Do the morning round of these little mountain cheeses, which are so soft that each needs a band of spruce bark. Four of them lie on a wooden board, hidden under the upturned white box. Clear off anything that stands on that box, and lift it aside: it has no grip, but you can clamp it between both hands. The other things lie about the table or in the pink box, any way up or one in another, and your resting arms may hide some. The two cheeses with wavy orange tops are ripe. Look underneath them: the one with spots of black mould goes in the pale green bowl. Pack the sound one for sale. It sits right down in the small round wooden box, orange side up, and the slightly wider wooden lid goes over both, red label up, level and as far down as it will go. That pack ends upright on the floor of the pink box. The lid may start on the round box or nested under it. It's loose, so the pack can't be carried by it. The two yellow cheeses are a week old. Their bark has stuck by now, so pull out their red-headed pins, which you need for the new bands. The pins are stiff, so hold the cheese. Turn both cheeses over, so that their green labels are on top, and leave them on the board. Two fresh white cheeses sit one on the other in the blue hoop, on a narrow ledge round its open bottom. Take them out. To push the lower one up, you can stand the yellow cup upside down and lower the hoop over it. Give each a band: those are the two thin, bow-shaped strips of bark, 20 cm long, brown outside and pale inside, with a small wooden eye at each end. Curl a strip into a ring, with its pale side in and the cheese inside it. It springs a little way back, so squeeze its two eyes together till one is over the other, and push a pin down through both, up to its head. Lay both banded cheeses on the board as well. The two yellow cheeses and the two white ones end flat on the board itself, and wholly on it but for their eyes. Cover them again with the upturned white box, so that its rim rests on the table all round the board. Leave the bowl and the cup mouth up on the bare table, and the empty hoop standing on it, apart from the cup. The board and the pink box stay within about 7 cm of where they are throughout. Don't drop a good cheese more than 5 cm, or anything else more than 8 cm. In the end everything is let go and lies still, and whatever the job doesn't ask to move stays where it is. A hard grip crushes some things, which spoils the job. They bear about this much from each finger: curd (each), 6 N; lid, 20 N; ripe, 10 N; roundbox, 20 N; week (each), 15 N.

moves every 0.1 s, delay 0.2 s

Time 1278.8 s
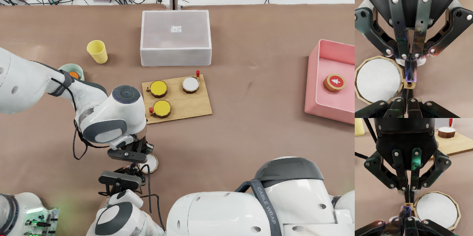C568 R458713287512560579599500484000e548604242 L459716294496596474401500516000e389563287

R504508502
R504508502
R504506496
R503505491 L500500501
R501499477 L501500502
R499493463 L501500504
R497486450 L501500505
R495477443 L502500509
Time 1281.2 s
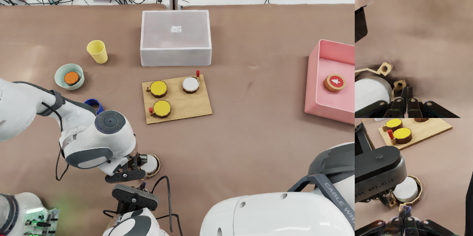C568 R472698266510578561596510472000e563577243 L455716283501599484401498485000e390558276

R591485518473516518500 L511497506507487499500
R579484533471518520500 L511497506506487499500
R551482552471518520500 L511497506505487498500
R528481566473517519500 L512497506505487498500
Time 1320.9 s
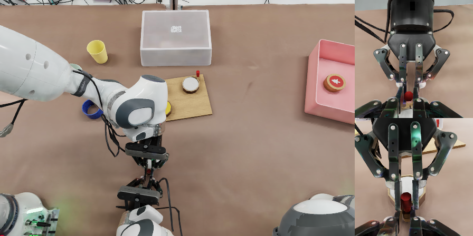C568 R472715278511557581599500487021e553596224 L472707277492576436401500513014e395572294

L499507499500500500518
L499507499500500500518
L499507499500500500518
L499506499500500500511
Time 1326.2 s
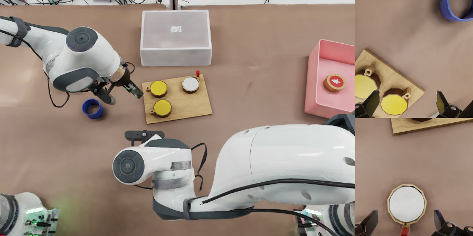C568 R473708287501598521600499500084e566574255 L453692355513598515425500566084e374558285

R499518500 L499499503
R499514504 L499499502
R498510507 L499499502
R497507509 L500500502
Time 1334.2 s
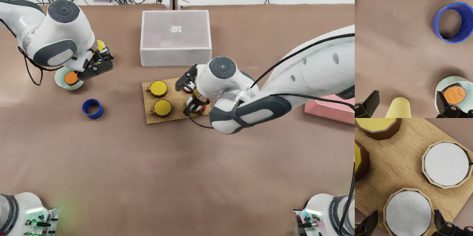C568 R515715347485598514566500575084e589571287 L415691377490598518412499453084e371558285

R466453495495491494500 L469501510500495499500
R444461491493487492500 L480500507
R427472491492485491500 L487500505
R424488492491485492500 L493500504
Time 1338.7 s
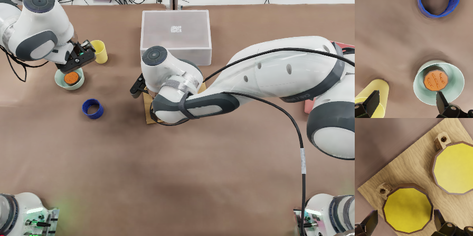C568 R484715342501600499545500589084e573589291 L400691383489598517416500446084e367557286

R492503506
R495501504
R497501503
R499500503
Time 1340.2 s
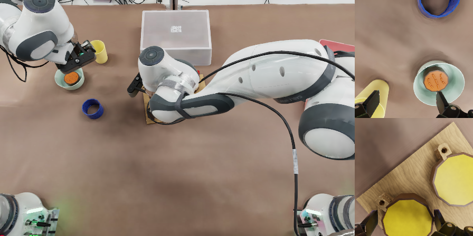C568 R481716343500600500545500589084e571592291 L400691383489598517416500446084e367558286

R501500501500500500491 L509494499496497498500
R500500501500500500491 L522487497491494496500
L532482494486493495500
R500495500 L549473492479490492500
R500489500 L561468492474488490500
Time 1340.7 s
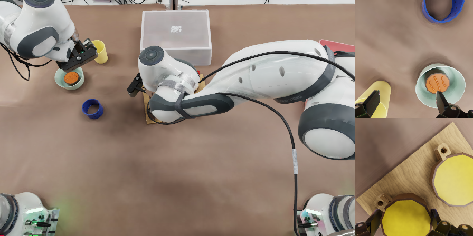C568 R481716343500600500545500589076e571592291 L403689382491599513418500442084e367558286

R500481502507497501500 L571464492470486488500
R500472503513495502500 L577463493467485486500
R501461505524492504500 L581464494466484485500
R504453504531490505500 L583466495465483486500
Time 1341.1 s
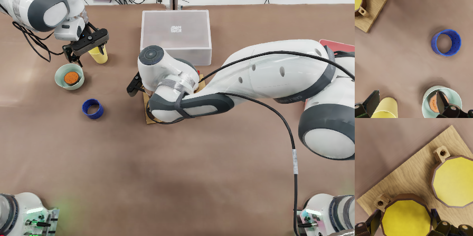C568 R480715344499600502544498590076e571591290 L419678378500599488426492433084e369561291

R509452500535490506500 L583467494464482486500
R514455496536489506500 L583468493464481486500
R516461495535489506500 L575472493465482487500
R517467493532489506500 L567475494466483487500
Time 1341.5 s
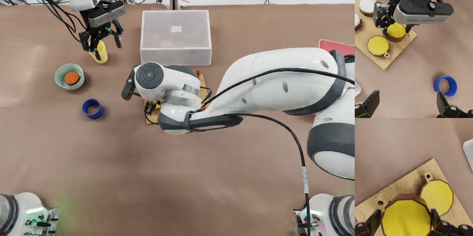C568 R475703351492592538533466588076e569583279 L443665374521586454437476426084e372575305

R516471493529490507500 L560479492472487490500
R514473494527490507500 L557481490478490492500
R512473496526490507500 L549488484485493495500
R511474497526490506500 L542492479489496497500
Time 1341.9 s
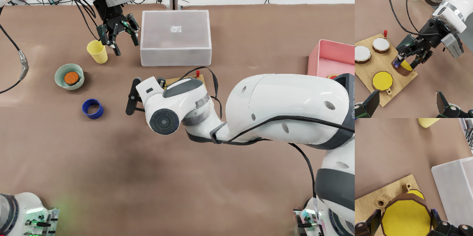C568 R476695352482574565525439575076e567577266 L458660372537569437444463426084e375589315

R510473499528490506500 L531495479493498500500
R510473502532490506500 L523496483496499501500
R510473502533489507500 L516497487497499501500
R510474502534488507500 L512497489
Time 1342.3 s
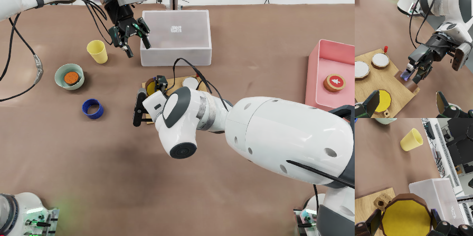C568 R475683354468543584522417551076e564576254 L468659368542560432445458428084e378595317

R511476503534488506500 L509498490
R512476505534487506500 L509498491
R512478505533487506500 L509498491
R511480505532487505500 L509498491
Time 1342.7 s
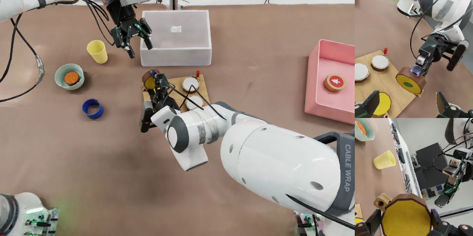C568 R473673356456510589523405522076e562578248 L469659368542560432445458428084e379595317

R510484504528488504500 L509498491
R509488504524489503500 L509498491
R509493503518491502500 L508499491
R508495503514492502500 L506500493
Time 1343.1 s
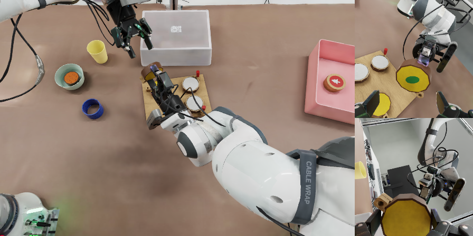C568 R473663358446473580528405487076e556587245 L470658367543559432446457428084e379595317

R507498502510494501500 L503500496
R505499503508494501500 L500499498
R505502503504496500500 L499498499
R506505503501497499500 L499498499
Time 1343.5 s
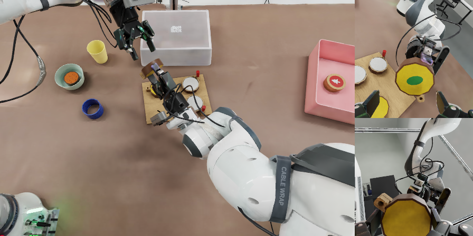C568 R474659358443460572531409474076e552593245 L471659366543559431446456429084e379595317

R507507504498497499500 L499498499
R508507503497498499500 L499498499
R509507504497498499500 L499498499
R509508504497498499500e500501497 L499499499
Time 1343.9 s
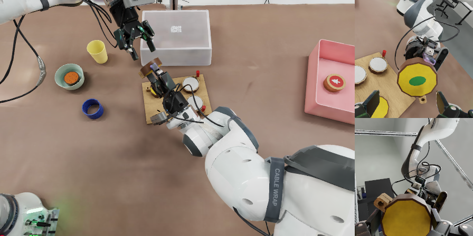C568 R473658358442458570532410472076e551595245 L471659366543559431446455429084e379595317

R509508504497498499500e500501497 L498499499
R509508503497498499500 L498499499
R510510504497499499500 L498499499
R510510504497499499500
R511510505497499499500
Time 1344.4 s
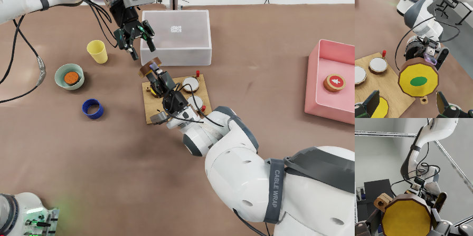C568 R473658358442457569532410472076e551595244 L471658366543559431446456428084e379595317

R511510505497499499500
R511509505497499499500
R511509505497499499500 L498500500
R510509505497499499500 L498501501
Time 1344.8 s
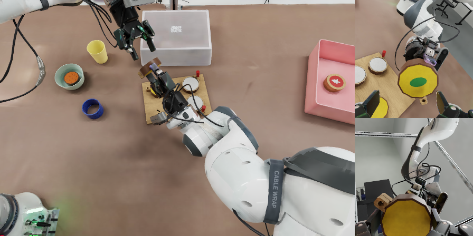C568 R473658358442457569532410472076e551595244 L471658365542559431446456428084e379595317

R510509505497499499500
R510509504497499499500
R510510504497499499500
R510510504497499499500
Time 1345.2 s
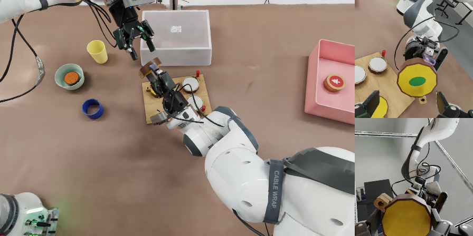C568 R473658358442457569532410471076e551595244 L471658365542559431446455428084e379594317

R511509505497499499500
R511509505497499499500
R511509505497499499500
R511509505496499499500
R510509505496499499500
R510509504497499499500
R509509503497499498500
R509508503497500498500
R509508503497500499500
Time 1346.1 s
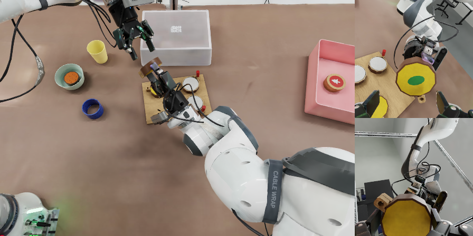C568 R473658358441457569533410472076e551595244 L471658365542559431446455428084e379594317

R508507503497500499500
R509507503497500499500
R509507503497500499500
R509507503497500499500 L500505497501500500500
R509507503497500499500 L499510495502501500500
R509507503497500499500 L498519489503502500500
R508507502497500498500 L495525484504503500500
R507505502 L496523481504503500500
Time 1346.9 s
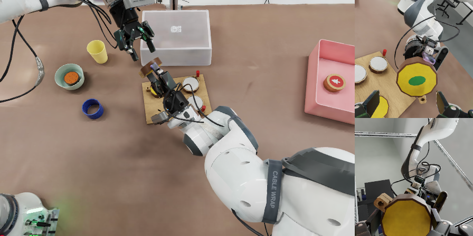C568 R473659358441458569533410472076e551596244 L471660365543559432447456428084e379594316

R504503500 L498518480504502501500
R502501499 L501509482503502501500
R501500498 L504502483
R501500498 L506495488
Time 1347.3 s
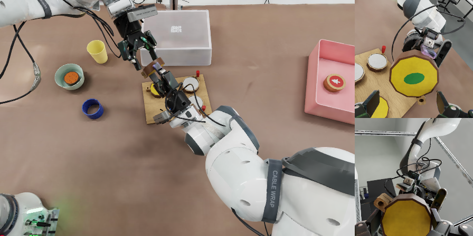C568 R475660359441459570532409474076e551596244 L473668360542561433446457427084e378591315

R501500498 L508491491
R501500498 L510488494
R501500498 L511486496
R501500498 L511486497
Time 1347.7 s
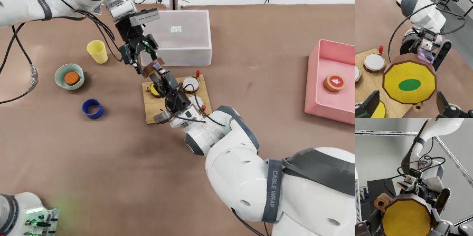C568 R475660359441459570532409474076e551596244 L475667358541562433446457428084e379589314

R501499498 L510486498
R501499499 L508489499
R501498500 L506491500
R501498500 L505493501
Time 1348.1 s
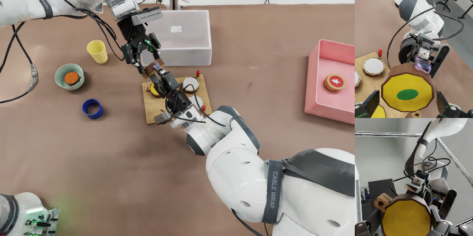C568 R475661359440460570531409474076e551595244 L476664357540563433445459428084e379588313

R501498500 L504494501
R501498500 L504495501
R501498500 L503496501
R501498500 L503496501
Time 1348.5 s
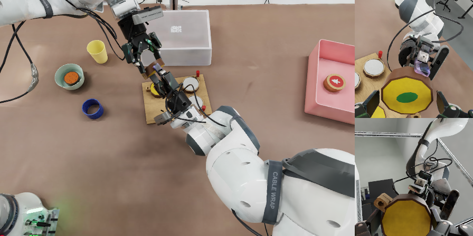C568 R475661359440460570531409474076e551595244 L477664357540563433445458428084e380588313

R501498500 L503496501
R501498500 L503496501
R501498500 L503496501
L502496501
L501498501
hold
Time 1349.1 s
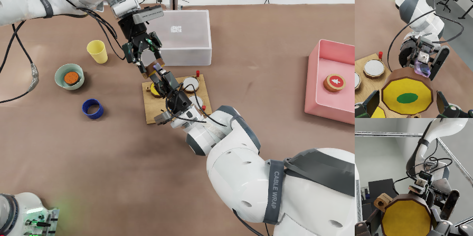C568 R476660359441460570531409475076e551595244 L478663357541563434445458427084e380588313

hold
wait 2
L499501501500500500490
L499501501500500500490
L499501501500500500491
